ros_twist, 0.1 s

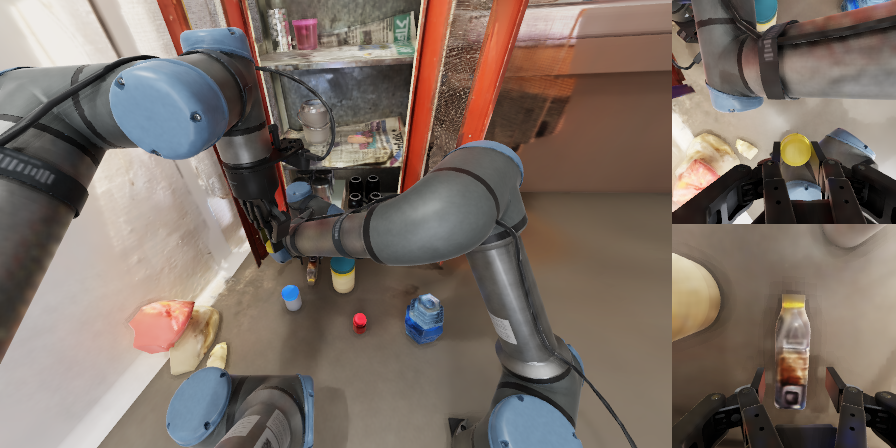R 491 186 44, 0 0 -100, -12 99 0, 59. L 219 167 413, -4 -1 -100, -63 -78 4, 30. Camera -112 -9 744, 75 12 -65, 11 -99 -6

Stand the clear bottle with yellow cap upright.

right_twist: {linear: {x: 0.000, y: 0.003, z: -0.059}, angular: {x: 0.00, y: 0.00, z: 0.00}}
right_gripper: {position: 0.060}
left_twist: {linear: {x: 0.182, y: -0.084, z: 0.082}, angular: {x: 0.15, y: 0.10, z: 1.85}}
left_gripper: {position: 0.000}
